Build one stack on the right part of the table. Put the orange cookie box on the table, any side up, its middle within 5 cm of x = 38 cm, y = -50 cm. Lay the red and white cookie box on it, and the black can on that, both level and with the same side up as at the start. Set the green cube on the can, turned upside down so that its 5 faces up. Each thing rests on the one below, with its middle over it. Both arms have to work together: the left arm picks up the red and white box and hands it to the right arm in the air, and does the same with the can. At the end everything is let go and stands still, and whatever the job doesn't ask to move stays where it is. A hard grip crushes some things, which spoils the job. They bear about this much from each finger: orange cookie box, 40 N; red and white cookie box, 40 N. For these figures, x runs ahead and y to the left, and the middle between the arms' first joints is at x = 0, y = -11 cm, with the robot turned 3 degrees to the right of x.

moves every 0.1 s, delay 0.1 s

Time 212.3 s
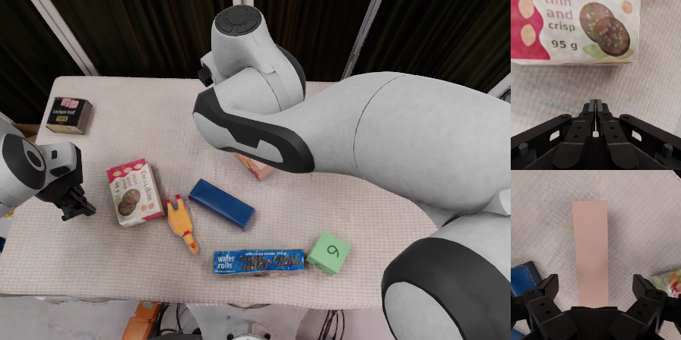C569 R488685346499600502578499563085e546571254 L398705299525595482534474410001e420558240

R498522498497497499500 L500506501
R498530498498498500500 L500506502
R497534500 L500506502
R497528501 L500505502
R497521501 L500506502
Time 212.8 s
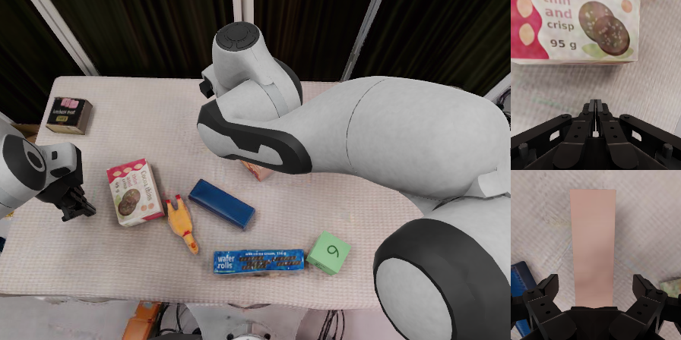C569 R488693345500600500576500565085e546575258 L398705299525595482534474410001e420558240

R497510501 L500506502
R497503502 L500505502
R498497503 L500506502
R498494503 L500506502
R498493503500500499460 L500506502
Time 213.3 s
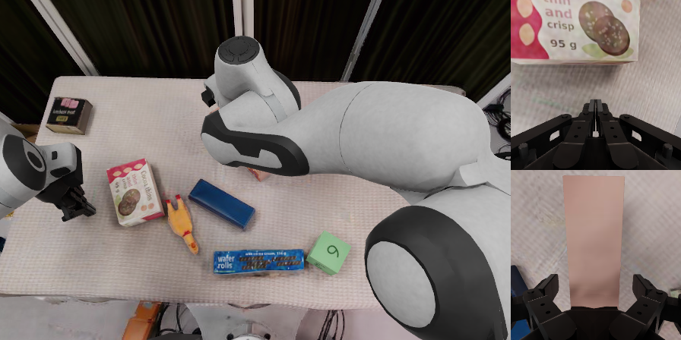C569 R488701345499600499576501565085e545578261 L398705299525595482534474410001e420558240

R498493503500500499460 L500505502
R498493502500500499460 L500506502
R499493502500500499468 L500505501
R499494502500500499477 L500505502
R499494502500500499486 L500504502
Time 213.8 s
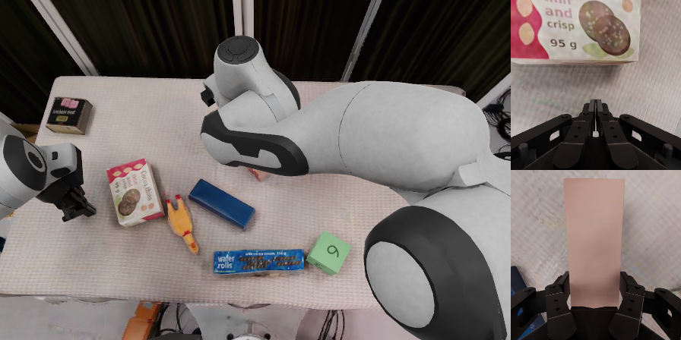C569 R487701345499600500576501565050e545578261 L398706299525595482534474410001e420558240

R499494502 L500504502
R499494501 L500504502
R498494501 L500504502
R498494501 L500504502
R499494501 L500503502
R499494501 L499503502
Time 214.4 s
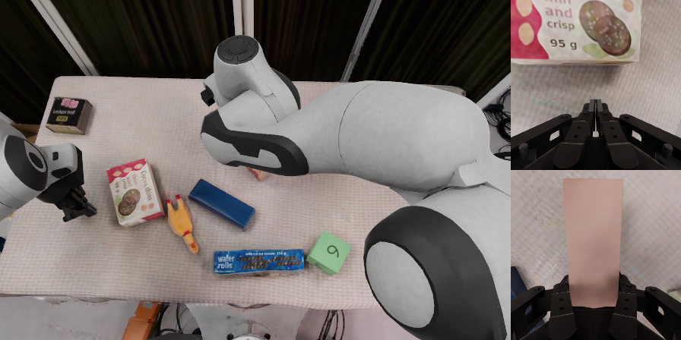C569 R487701345500600500576500565041e545578261 L399706299525595482534474410001e420558241

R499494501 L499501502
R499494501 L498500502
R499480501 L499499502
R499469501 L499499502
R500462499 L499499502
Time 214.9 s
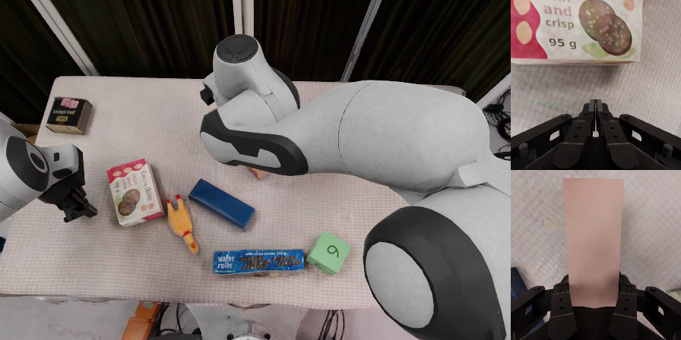C569 R487700346500600500576500565041e545578260 L399707299525595482534474410001e420558241

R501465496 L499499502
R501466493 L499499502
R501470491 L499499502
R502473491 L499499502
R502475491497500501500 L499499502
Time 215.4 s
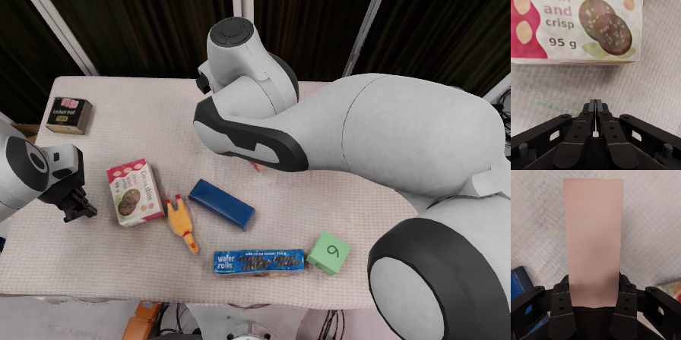C569 R487691348501600502576498565041e545575258 L399707299525595482534474410001e420558241

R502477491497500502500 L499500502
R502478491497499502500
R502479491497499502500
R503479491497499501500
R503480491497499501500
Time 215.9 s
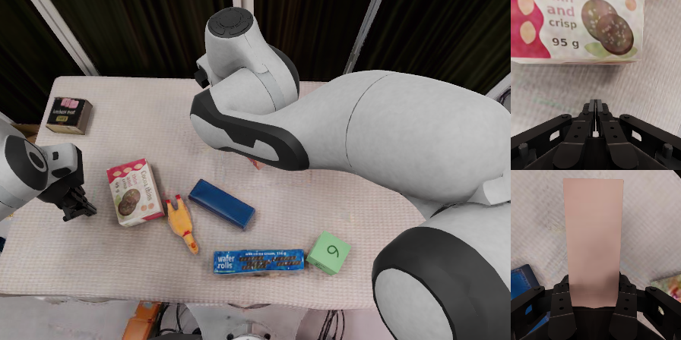C569 R487687348501600502577498564041e545573256 L398707300525595482534474410001e420559241

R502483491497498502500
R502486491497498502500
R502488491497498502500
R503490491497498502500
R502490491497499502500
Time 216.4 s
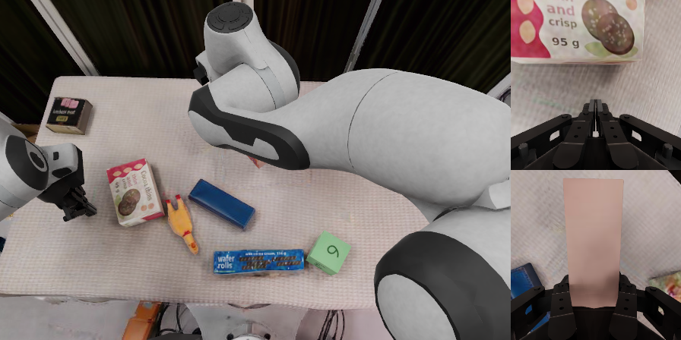C569 R487685348501600502577498564041e545572255 L398707300525595482534474410001e420558241

R502490491497499502500
R502490491497498502500
R502490491497498501500
R502490491497498501500
R502490491497499501500
R502490491497499502500
R502490492498499502500
R502490492498499502500
R515487485496501505500 L501485500
R528483479495503509500 L501471500
R541481473494505512500 L501458500
R537482475495503510500 L500462499
R538483473496503510500 L505463501
R536485470497504511500 L512466504500499503499
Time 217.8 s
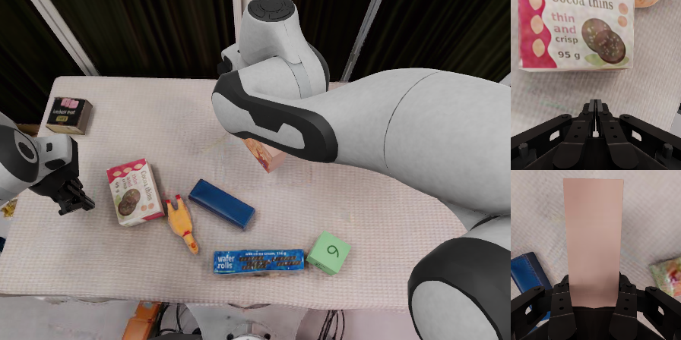C569 R496682345492600496580509559041e551569252 L400699302527595483533474409001e420556237

R537485466497505513500 L518467508499499503499
R530488471498503510500 L516475506499500503499
R534491471498504510500 L521484511499500504499
R535494470498505510500 L525492514499500504499
R539497467497506512500 L531497518498499504499
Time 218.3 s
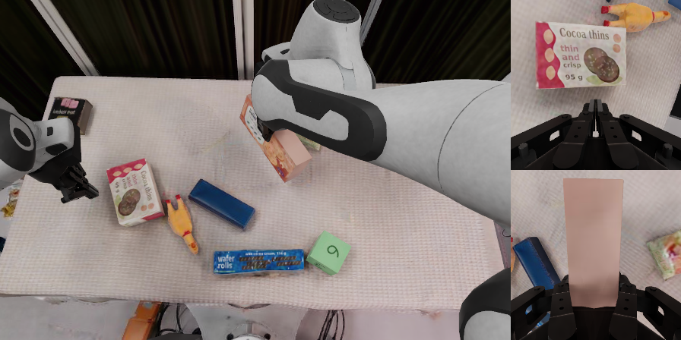C569 R508679339479597491582522553041e557563245 L406690306528595485532476409001e422554231

R532498473498504509500 L524499514498499504499
R534499473499504509500 L514501509498498503499
R534500472498505510500 L504502504498498503499
R537500469497506512500 L498502501499498502499
R529499473498504509500 L498502500499498502499
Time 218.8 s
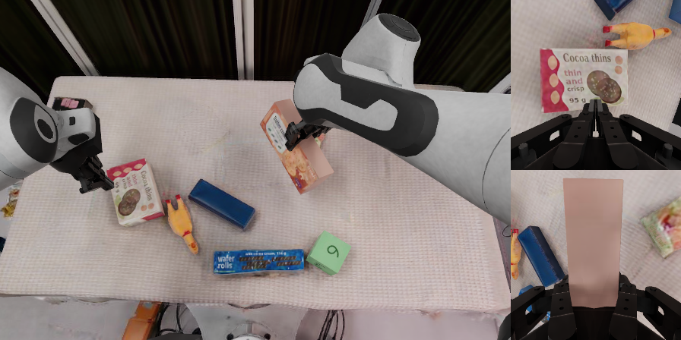C569 R520679334468594489582534546041e561560239 L413690310526595484531476408001e424554232

R531499471498504510500 L498501500499498502499
R532499469497504511500 L498501500499498502499
R536499467496505513500 L498501500499498502499
R529498472497504510500 L498501500499498502499
R531499472497505510500 L498501500499498502499
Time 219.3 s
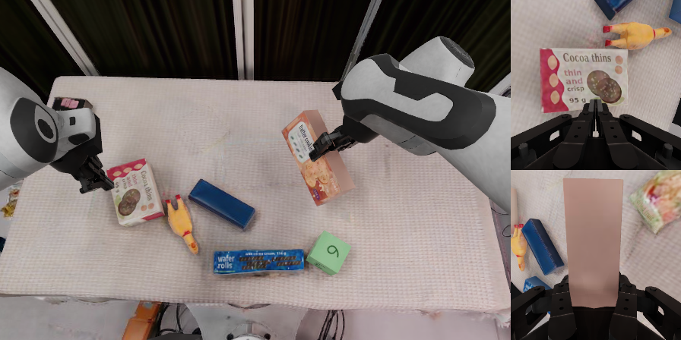C569 R533681327455589489581545538041e565559236 L413690310526595484531475408001e424554232

R532499471497505511500 L498501500499498502499
R535499468496506513500 L498501500
R528498473498504510500 L498500500
R530498474498505511500 L498500500
R530498474498505512500 L498500500
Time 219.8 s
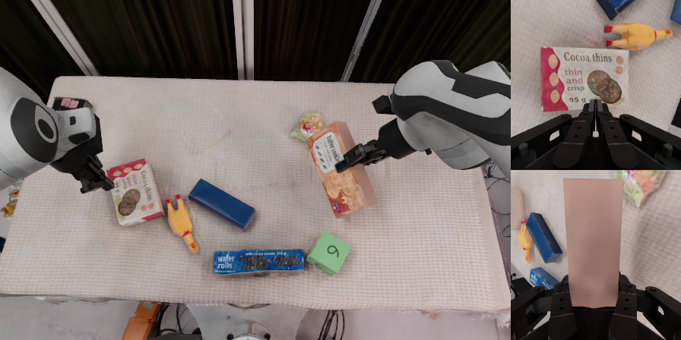C569 R548683320444582488577557529041e571559233 L413690310526595483533475409001e424554233

R533499472497506514500 L498500500
R525499477498505512500 L498500500
R526500478498506513500 L498500500
R526501478498506514500
R530501476497507516500
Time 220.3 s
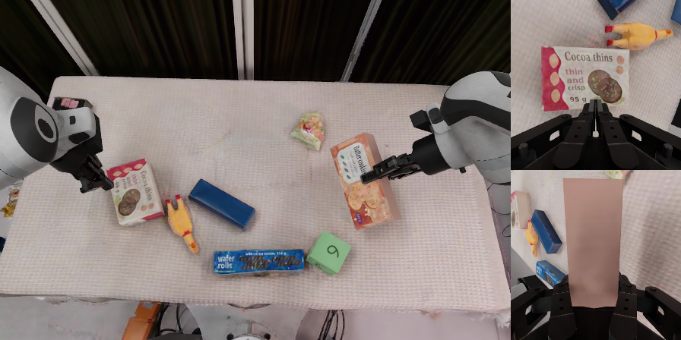C569 R561684313435575489573566520041e576559232 L413690311526595483534475409001e424554233

R523500482498505513500
R526499484499506514500
R527499485499507515500
R532498484499507517500
R524497488500506514500
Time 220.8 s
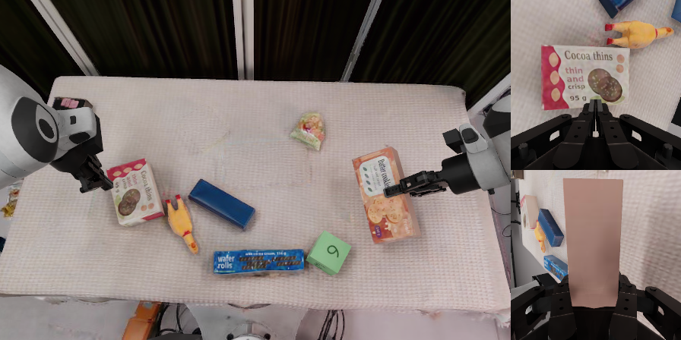C569 R571686306427568491567573512041e582561232 L413690310525595483534475409001e424554233

R527499488500507515500
R528501488499507516500
R532501485499507517500
R524500490500506514500
R518512493501504512500
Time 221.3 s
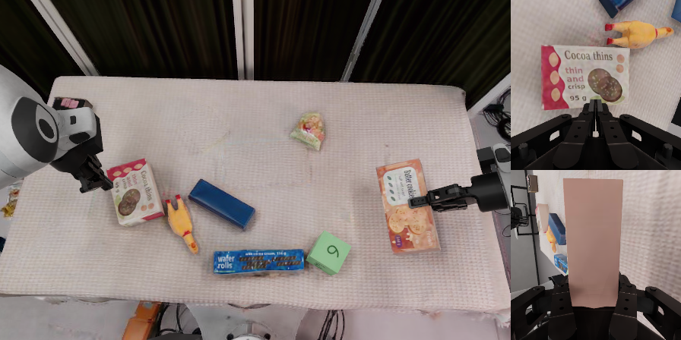C569 R585688300417556496556583502041e592567232 L413690310525595483534475409001e424554233

R509520496502502510500
R504524498502501509500
R502524498502501508500
R502517499502500506500
R503514500503500504500
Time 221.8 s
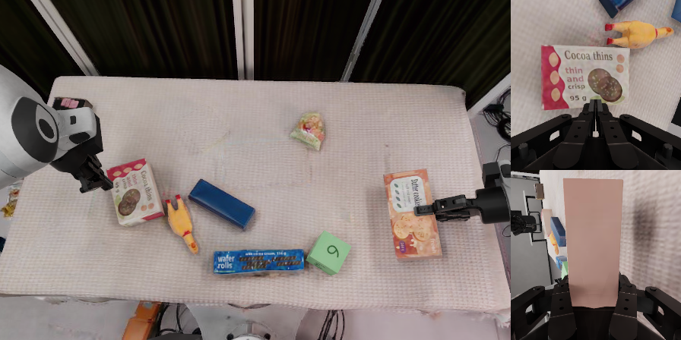C569 R589696298413550498550587498041e600573234 L413690310525595483534475409001e424554233

R502511501503500503500
R501508501503500502500
R501508501503500502500
R500507500504499501500
R500506500504499501500
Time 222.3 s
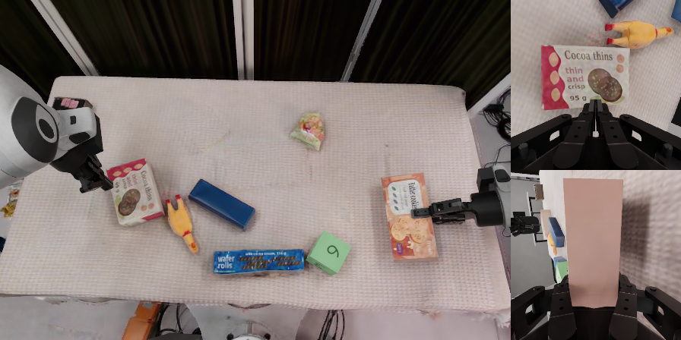C569 R590702298412547499548588497041e604578236 L413690310525595483534475409001e424554233

R500505500504499501500
R500505500503500501500
R500505501503500501500
R500506501
R500506501
